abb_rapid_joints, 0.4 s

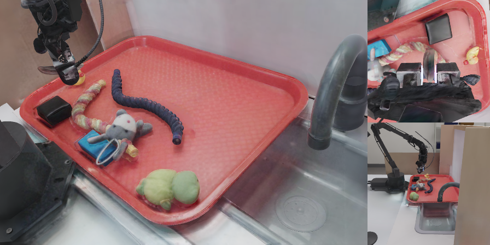R joints 23 -23 51 3 61 39, 154 76 93, -1 0 -100, 31 95 -1, 15. Camera 16 -388 323, 44 62 -65, 71 -68 -18
MoveAbsJ [23.2,-22.6,50.6,2.8,60.8,39.2], vmax, fine, tool0;
g_MoveTo 15.0;

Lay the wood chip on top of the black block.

MoveAbsJ [37.3,-19.0,58.8,2.6,48.3,38.9], vmax, fine, tool0;
g_MoveTo 0.0;
